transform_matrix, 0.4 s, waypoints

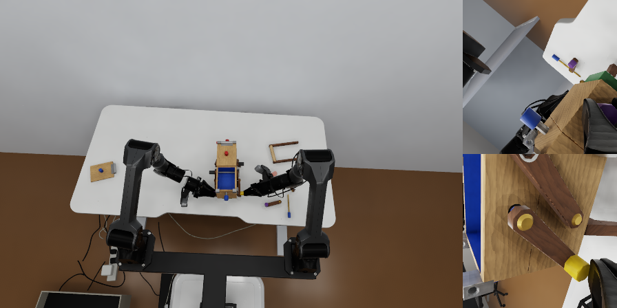R 250 -100 95, -8 82 -57, 16 -55 -82, 0. L 241 45 93, -22 -91 -35, 77 6 -64, 16. Camera -146 -27 1200, 47 0 -89, 5 -100 2
right matrix: 0.984 0.160 -0.081 0.250 0.157 -0.553 0.818 -0.100 0.087 -0.818 -0.569 0.095; gripper: 0.000
left matrix: -0.604 0.766 -0.219 0.241 0.410 0.063 -0.910 0.045 -0.683 -0.639 -0.352 0.093; gripper: 0.016

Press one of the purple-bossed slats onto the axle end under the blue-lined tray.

right matrix: 0.987 0.150 -0.051 0.247 0.129 -0.569 0.812 -0.094 0.092 -0.808 -0.581 0.098
left matrix: -0.583 0.768 -0.266 0.242 0.421 0.005 -0.907 0.041 -0.695 -0.641 -0.326 0.095; gripper: 0.000
